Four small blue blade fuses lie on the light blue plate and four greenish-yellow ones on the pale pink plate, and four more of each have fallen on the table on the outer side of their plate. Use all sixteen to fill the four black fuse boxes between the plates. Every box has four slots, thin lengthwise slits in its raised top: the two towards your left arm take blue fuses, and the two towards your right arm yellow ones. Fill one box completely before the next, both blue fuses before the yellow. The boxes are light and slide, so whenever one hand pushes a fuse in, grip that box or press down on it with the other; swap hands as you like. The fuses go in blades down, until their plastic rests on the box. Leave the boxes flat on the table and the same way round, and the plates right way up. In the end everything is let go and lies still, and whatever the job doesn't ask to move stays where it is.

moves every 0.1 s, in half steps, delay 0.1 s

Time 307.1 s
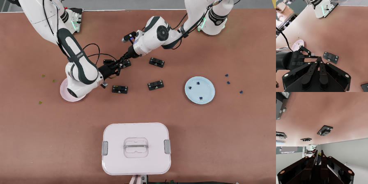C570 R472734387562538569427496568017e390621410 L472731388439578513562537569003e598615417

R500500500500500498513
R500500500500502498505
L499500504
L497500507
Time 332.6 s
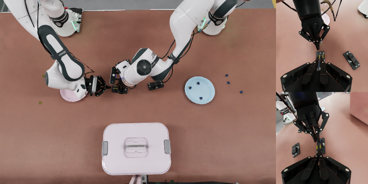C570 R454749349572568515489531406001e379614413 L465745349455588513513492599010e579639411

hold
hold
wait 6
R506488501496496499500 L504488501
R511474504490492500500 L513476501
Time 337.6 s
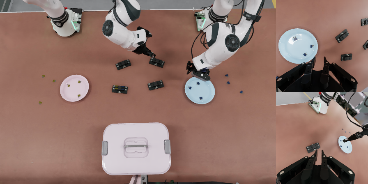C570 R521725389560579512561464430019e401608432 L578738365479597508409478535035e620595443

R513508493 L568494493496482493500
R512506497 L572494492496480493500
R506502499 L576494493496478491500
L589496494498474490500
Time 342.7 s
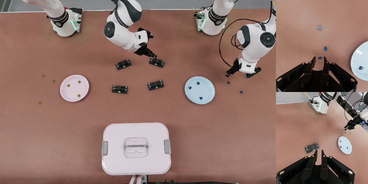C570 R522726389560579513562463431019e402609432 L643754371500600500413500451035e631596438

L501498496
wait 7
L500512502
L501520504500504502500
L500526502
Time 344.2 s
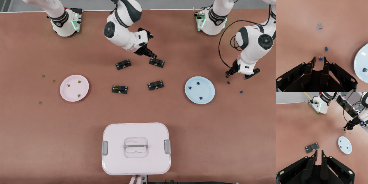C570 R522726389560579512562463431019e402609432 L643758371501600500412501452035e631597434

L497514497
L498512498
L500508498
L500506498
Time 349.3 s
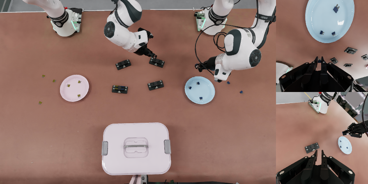C570 R522726389561579512562463431019e402609432 L583735376463585537419490443016e623596438

L412488509526492506490
L430490509521494503490
L428492508521494503490
L424492509524494505490
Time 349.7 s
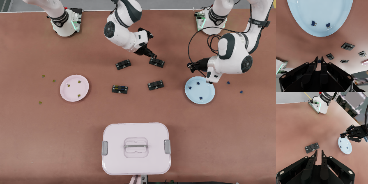C570 R522726389561579512562463431019e402609432 L571734378458580543420491440016e620598433

L412490511526492506490
L432494509521494503490
L430496509521494503490
L425496511524496505490
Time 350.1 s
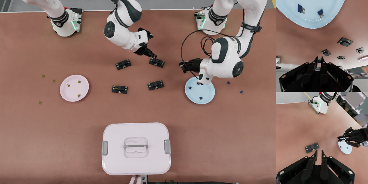C570 R522726389561579512562463431019e402609432 L561733379453574548422491438016e618600429

L413492513526494506490
L432494509523496503490
L428498510523496503490
L425498511525496503490
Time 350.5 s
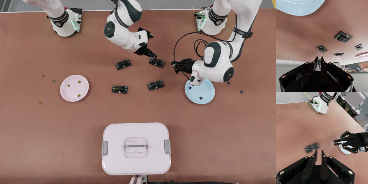C570 R522726389561579512562463431019e402609432 L549733381448567553424492436016e615604424

L415496515528496504490
L437496512523498501490
L439498512523498503490
L445498510523498503490
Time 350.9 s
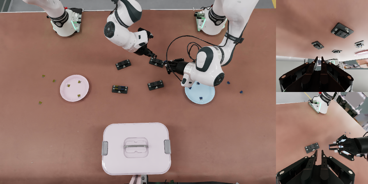C570 R522726389561579512562463431019e402609432 L538733383444560558425493435016e612608419

L447496512526498505490
L457498510523498501490
L465498510523498501490
L472498510523498501490
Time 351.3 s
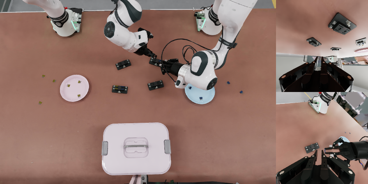C570 R522726389561579512562463431019e402609432 L529734384441551562426495433016e609613414

L476496510523498501490
L479494509521498501490
L483494508518500500490
L489492507516500498490
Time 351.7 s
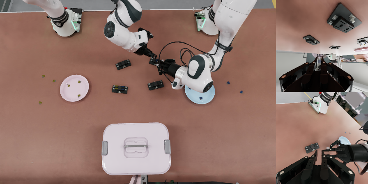C570 R522726389561579512562463431019e402609432 L525735385439545565426497432016e608616411

L491492506516500498490
L490492508518500500490
L494492510518500498490
L497494507516500497490
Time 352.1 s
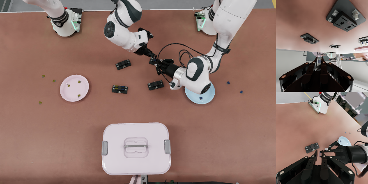C570 R522726389561579512562463431019e402609432 L523735386437540567427498432016e607618409

L501494504511500495490
L502490502511500495490
L505488503509500494490
L505488503509500494490
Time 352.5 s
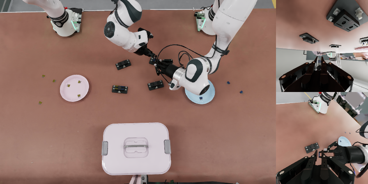C570 R522726389561579512562463431019e402609432 L522735386437539567427498432016e607619408

L505488503509500494490
L505488503509500494490
L505490505509500494490
L505490505509500494490
L505490505509500494490
L507490505509502494490
L507490505509502494490
L507492503507502494490
L507494503505502495490
L507494503505502495490
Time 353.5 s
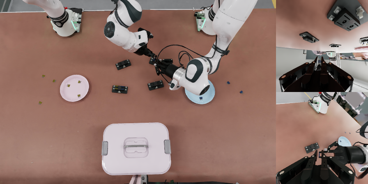C570 R522726389561579512562463431019e402609432 L522734387437538567427500432016e607619408

L507494503505502495490
L507494503505502495490
L507494503505502495490
L507494503505502495490
L507496503503502495490
L507498503
L507502505
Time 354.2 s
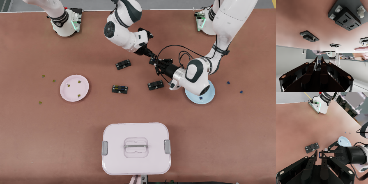C570 R522726389561579512562463431019e402609432 L522734386437538568427502431016e607619408

L507502505
L507502505
L507502505
L507502505
L507502505
L507502505
L507500503
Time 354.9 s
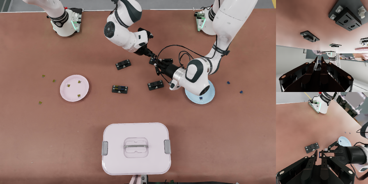C570 R522726389561579512562463431019e402609432 L522734387437538568427502432016e607619408

L504500501
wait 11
R504508499
R503514497
R505520497
R507522494
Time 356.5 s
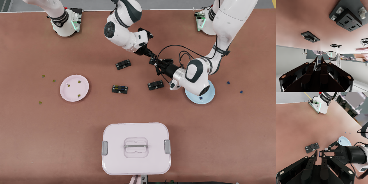C570 R522726389560579513562463431019e402609431 L523734387438538568427503432016e607619408

R509524494
R512522491
R514518491
R516512490
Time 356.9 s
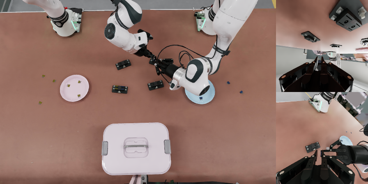C570 R522729389560579513563464431019e403610430 L523734387438538568427503432016e607619408

R516508490
R516506490
R517506492
R517504492
R517504492
R517504492
R517504492
R517504492
R515504493
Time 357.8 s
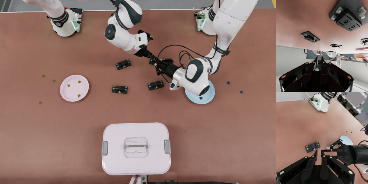C570 R522730388560579512562463431019e404611430 L523734387438538568427503432016e607619408

R511504493
R507502496
hold
hold
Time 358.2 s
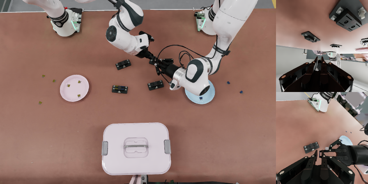C570 R524731387561579513562463431019e404612428 L523734387438538568427503432016e607619408

hold
R498496502
R497498503
R496498501
R496498501
R496498501
R496498501
R496498501
R496498501500500500482
R496498501500500500482
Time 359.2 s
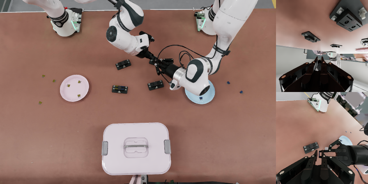C570 R524731387561578513562463431018e404612428 L523734387438538569427503432016e607619408

R496498501500500500483
R496496501
R496498501
R496498501
R496498501
R496498501
R496498501
R496498501
R496498501
R496498501
R496498501
R496498501
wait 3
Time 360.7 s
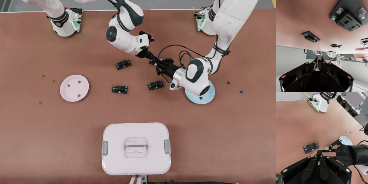C570 R524731388561578513562463431004e404612428 L523734387438539569427503432016e607619408

hold
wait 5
L500500498500500500514
L500500498500500500513
L500500498500500500513
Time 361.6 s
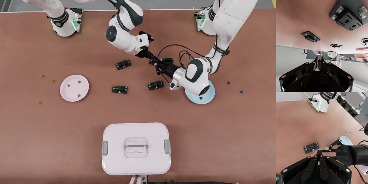C570 R524730388561578512562463431004e404612428 L523734387438539569426503432023e607619409

L500502498500500500506
R501500504 L501502496
R501502506 L503502495
R501502506 L503502495
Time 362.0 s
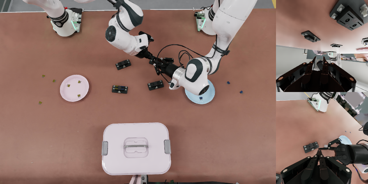C570 R524730387561578512562463431004e404612428 L523734388439538569426503433029e607619409

R501502506 L503502495
R503502505 L503502495
R503500505 L503502495
R503500505 L503502495
R501496506 L510506488
R500492508 L516510480
R491494504503504503497 L518510478495500505500
R482496502507506505497 L518508480488502509500
R480504484512514510497 L516506480475508518500
R478510468519522512497 L516506480464510524500
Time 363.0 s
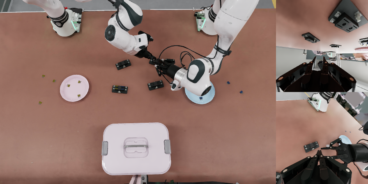C570 R522730386561579512561463430004e403611429 L524734385437539567427499432029e608619408

R492520446522526514497 L520504479457512526500
R509528432520526516497 L524500478455514527500
R532536423520526516497 L526498478455514527471
R551548419520526516497 L527498475455514527471
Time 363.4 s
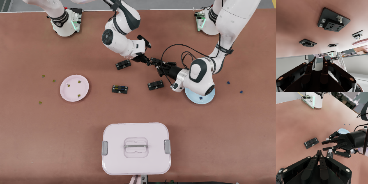C570 R518731379558581511553473420004e404612429 L526735381435544563425477438029e609618409

R553552437515518513497 L521498483465512518472
R559568435515518513497 L521502483465512518487
R561578433516520515497 L520504481462514521500
R551566445513516511497 L515504486469512517500
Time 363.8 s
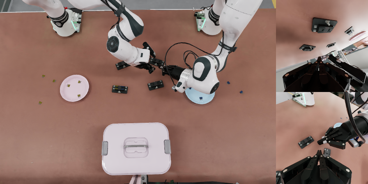C570 R522735369554583512544484412004e409618426 L529736377434549557425456450000e611615411

R550570448513518513497 L517504484467512518500
R547574455514520515497 L518504480463514519500
R543576462515524519497 L519506475455516520500
R540576468515526519497 L521506473452518523500
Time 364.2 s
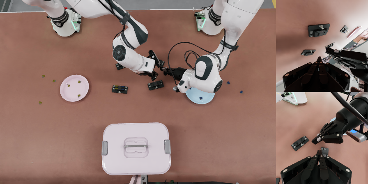C570 R526741363552585513535492407004e415626423 L532737374433552552427442463000e612614412

R534568478512522518497 L520506471452518523500
R528560486509518514497 L518508471452518523500
R520546487505510511497 L516508472451518521500
R514538489502506510497 L514510470451518521500
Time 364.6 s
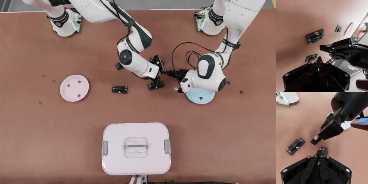C570 R529746362549586513526499403004e419631422 L535739369432557546431429486000e614612413

R510532492500502510497 L510510471451520521500
R508530492500502510497 L508508470452518523500
R509530494498500509497 L505510468451518521500
R509530494498500509497 L505510468451518521500
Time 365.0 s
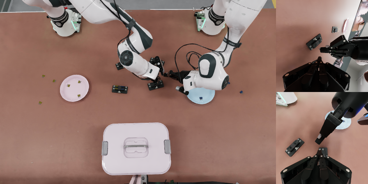C570 R529746361549586513525500403004e419632422 L537742365431561539438422511000e615612413

R509532494498500509497 L506512470451520519500
R509532494498500509497 L504512470451520519500
R509532494498500509497 L502514471451520519500
R509532494498500509497 L498516472451520517500
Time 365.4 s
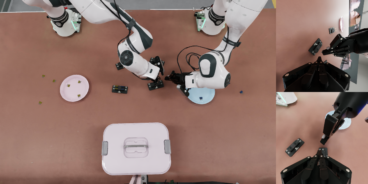C570 R529746361549586513525500403004e420632422 L539744360430564531447424537000e616612413

R509532494498500509497 L496520472451520517500
R509528494499500506497 L492524473452520515500
R511520493 L487526476452520515500
R506508492 L485528479456520514500
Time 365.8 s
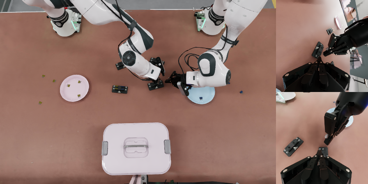C570 R530750361546588512525500403004e421634422 L539747357428566522456433560000e616612413

R503498493 L484526483466516512500
R501494494 L482524485467516509500
R501492496 L482524485467514509500
R500494498 L480520486469514509500
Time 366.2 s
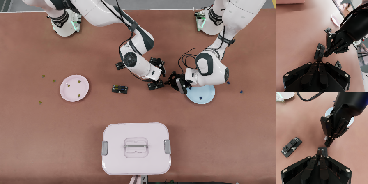C570 R530751361546588512525500403004e421636421 L538750356428567518464442573000e616612412

R500494498 L481520490465516510500
R500496498 L481518490459518509500
R500496498 L484516491463516508500
R500496498 L487514495469514507500
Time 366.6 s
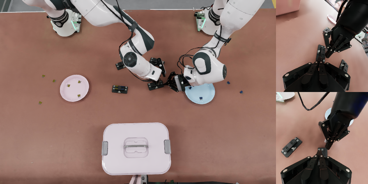C570 R531750361546588512525500403004e421636421 L536751355427568511472456585000e615613412

R500496498 L488510494481508506500
R500496498 L490508492489504505500
R500496498 L492506492495500505500
L492506492
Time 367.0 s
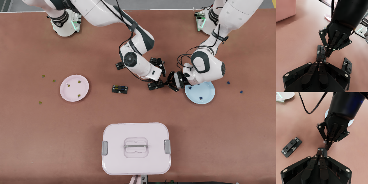C570 R531750361546588512525500403004e421636421 L536752355427568508477464590000e615613412

L492506492
L492506494
L490506494
L490506494
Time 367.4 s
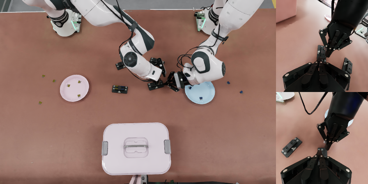C570 R531750360546588512525500403004e421636421 L536752355427568508477464591000e615613412

L492506494
L492504494
L492504494
L492504494
L492504494
L492504494
L492504494
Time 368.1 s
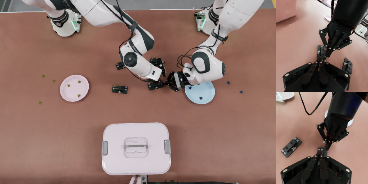C570 R531750360546588512525500403004e421636421 L536752355426567508477464591000e616613411

L494504493
L494502491
L494500491
L496500493
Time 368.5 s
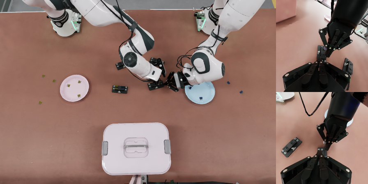C570 R530750360546588512525500403004e421636421 L535753355426567508477464591000e616614411

L497500497
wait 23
R498502500 L498510502
R500504500 L499518504
R500506500 L499522504
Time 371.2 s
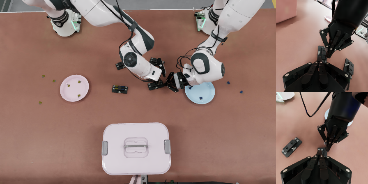C570 R531750360546588512525501403004e421636421 L535753354426567507477464591000e616615410

R500508500 L498522502
R500510500 L498520500
R500512500 L498516498
R500512500 L498514498
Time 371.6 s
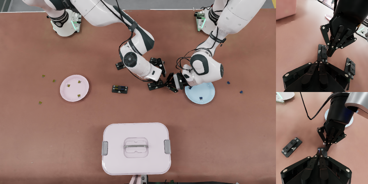C570 R531750360546588512525501403004e421636421 L535757355426567507477464590000e615616409

R500514500 L498510498
R500516500 L498506500
R500516500 L498506500
R500516500 L500506502
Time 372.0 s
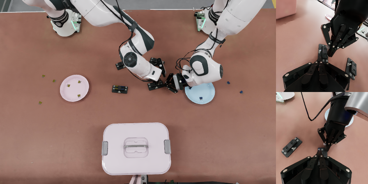C570 R531750360546588513525501403004e421636421 L535757354426566507477464590000e615617408

R500516500 L500506502
R500514498 L500506502
R502514498 L500504502
R502514498 L500504502
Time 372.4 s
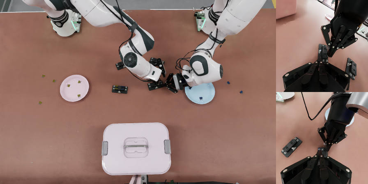C570 R530751361546588513525501403004e421636421 L535757354426566507477464590000e615617408

R502514498 L500504502
R502514498
R502514498
R502512500 L500502502
R500510500
R500508500
R498506500
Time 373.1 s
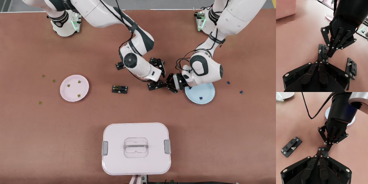C570 R530752361546588513525501403004e422637421 L535757354426566507477465591000e615617408

R500506498
R503506495
R503508493
R505508493
R505512493
R503514493
R503516493
R505516493
R505516493
R505516493
R505516493
R505516493
R505516493
R503516493
R503516495
R503516495
R503516495
R503516495
R503516495
R503516495
R503516495
R500502498
R496488501
R496484501
R496480499
R496476499
R496474499
